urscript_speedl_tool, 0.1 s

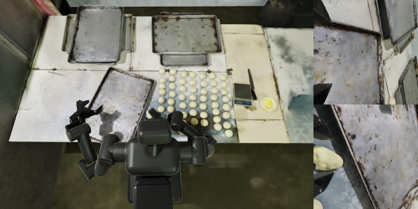R -42 1249 343, -49 74 47, 69 0 72, 64. L -447 1146 409, 31 57 76, 93 0 -37, 108. Camera 1274, 1 95 33, 100 -1 0

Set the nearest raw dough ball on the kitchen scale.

speedl(in_tool([0.044, -0.005, -0.146, 0.00, -0.04, -0.03]), a=5) # right
rq_move(101) # right
speedl(in_tool([0.000, 0.000, 0.000, 0.00, 0.00, 0.00]), a=5) # left
rq_move(0) # left
